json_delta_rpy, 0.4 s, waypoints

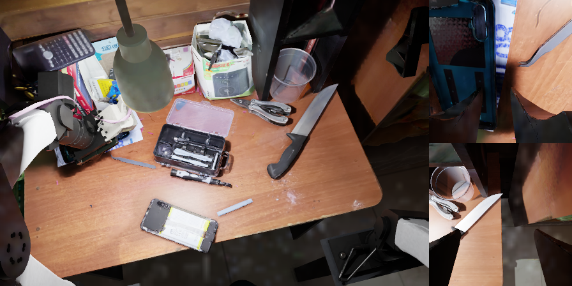R 276 -360 300, 82 -1 -57, -2 -100 -1, 87. L 351 264 20, 20 -26 -94, -96 -26 -13, 33. Camera -23 57 762, 40 -9 -91, -22 -98 0

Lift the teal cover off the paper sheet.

{"right": {"rotation": {"roll": 0.0, "pitch": -0.1, "yaw": 0.0}}, "left": {"position": {"x": 1.5, "y": 0.0, "z": -1.0}, "rotation": {"roll": 0.0, "pitch": -0.5, "yaw": -0.1}}}
